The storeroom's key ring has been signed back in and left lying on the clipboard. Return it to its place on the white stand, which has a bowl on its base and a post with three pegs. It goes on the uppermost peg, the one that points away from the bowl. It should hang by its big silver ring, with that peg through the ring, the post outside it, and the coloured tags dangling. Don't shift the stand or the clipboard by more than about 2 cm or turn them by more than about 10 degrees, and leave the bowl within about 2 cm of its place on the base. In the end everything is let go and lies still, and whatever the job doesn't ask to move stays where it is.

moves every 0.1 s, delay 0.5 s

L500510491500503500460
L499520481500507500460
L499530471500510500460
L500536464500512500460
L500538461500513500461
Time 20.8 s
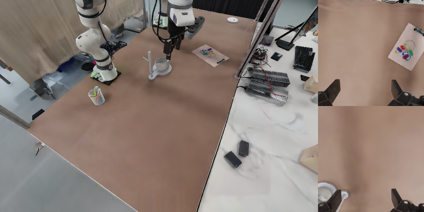C554 R519609403494600504446500416088e426560467 L645591641507600493460497409088e544552710

L501528471500510500471
L501527472500511499481
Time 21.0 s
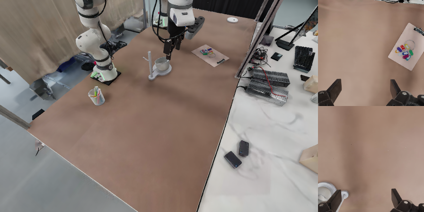C554 R519609403494600504446500416088e426560467 L645591641507600494459497409080e544552709

L502527472500511499491
L501530468500513498500
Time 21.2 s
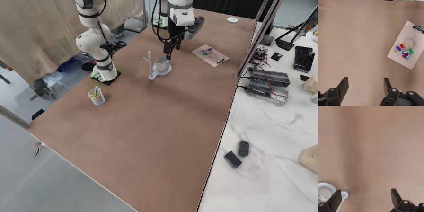C554 R519609403494600504446500416088e426560467 L644597636506600494454497411054e545552708

L501524474500510498500
L502526473500511498500
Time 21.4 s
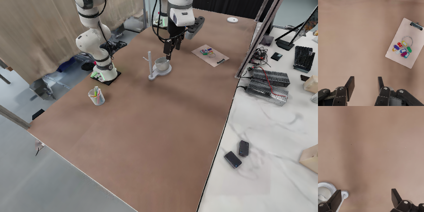C554 R519609403494600504446500416088e426560467 L644602632505600494450497413039e546553707

L502528473501511498500
L503532470501513498500
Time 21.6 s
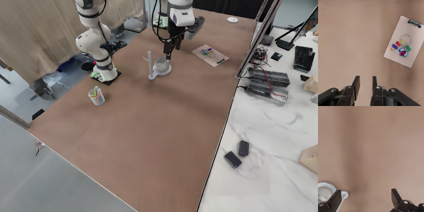C554 R519609403494600504446500416088e426560467 L644606628504600494447497416025e548553706

L503525475501510498500
L503527474501511498500
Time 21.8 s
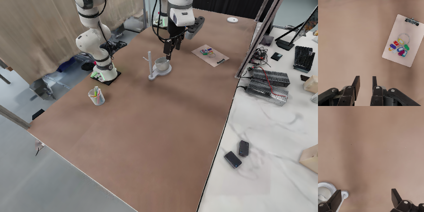C554 R519609403494600504446500416088e426560467 L643611623503600493441496419025e549554704

L503529472501511498500
L503532469501513498500
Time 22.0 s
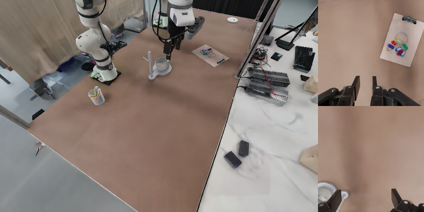C554 R519609403494600504446500416088e426560467 L643615620502600493438496422025e551555702

L503525474500510498500
L504526473500511498500
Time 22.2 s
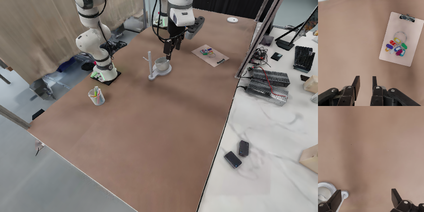C554 R519609403494600504446500416088e426560467 L643619617502600493435496424025e552556701

L505527471500511498500
L505531468501513498500
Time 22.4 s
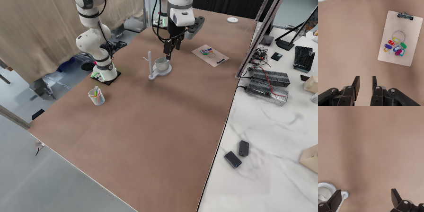C554 R519609403494600504446500416088e426560467 L643623613501600494431496427025e554557699

L505523473500510498500
L505526470500511498500
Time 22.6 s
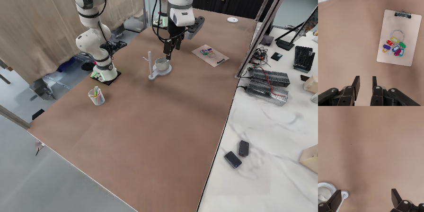C554 R519609403494600504446500416088e426560467 L642628609501600494428497431025e555558698

L506527469500512498500
L506531466500513498500
